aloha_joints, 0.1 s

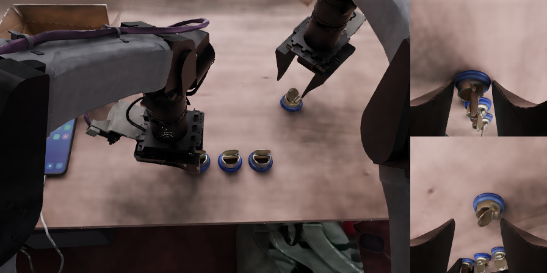R joints 5 148 142 -79 -1 47, 485 -160 47, 8 2 -100, -66 -75 -7, 55. L joints -26 118 83 -57 0 -111, 333 32 15, -2 1 -100, 100 -9 -2, 46. Camera 58 5 544, 52 1 -86, 2 -100 0
[-0.449, 2.059, 1.451, -0.989, 0.000, -1.934, 0.53, 0.083, 2.580, 2.472, -1.382, -0.012, 0.814, 0.63]

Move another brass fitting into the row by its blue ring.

[-0.449, 2.047, 1.451, -0.990, -0.002, -1.935, 0.76, 0.081, 2.589, 2.480, -1.390, -0.013, 0.813, 0.48]
